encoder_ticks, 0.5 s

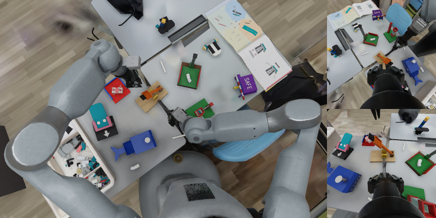R joints 15 59 -81 113 109 -19 50, 400 40 46, 39 29 -88, 61 -80 0, 15. L joints 123 57 -72 -78 -57 13 61, 515 161 197, -11 -29 -95, -99 11 8, 15. Camera 257 85 1165, 14 -2 -99, -10 -100 0
2217,2720,1125,3329,3293,1830,2623,15,3451,2694,1232,1160,1396,2190,2739,15

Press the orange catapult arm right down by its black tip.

2217,2720,1125,3329,3293,1830,2623,0,3402,2651,1226,1009,1280,2468,2557,8
